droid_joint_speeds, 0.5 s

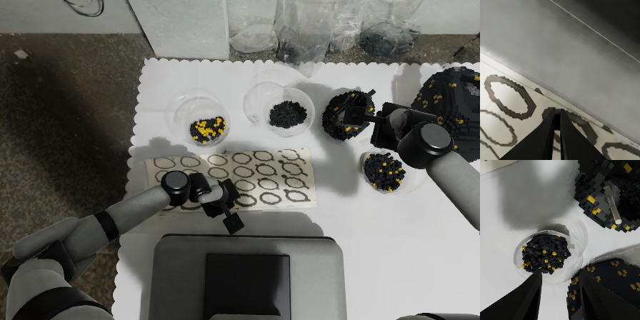R joints -25 69 -33 -120 -19 46 -71, 447 -306 233, 9 -3 -100, 97 -23 10, 33. L joints -24 44 -64 -100 -42 -14 -64, 276 70 54, -24 -20 -95, -55 84 -3, 5. Camera 198 9 939, 25 3 -97, 4 -100 -2

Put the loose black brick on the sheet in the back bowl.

[0.00, 0.00, 0.00, 0.00, 0.00, 0.00, 0.00, 0.62, 0.01, -0.24, 0.07, -0.16, -0.12, 0.82, 0.14, 0.97]
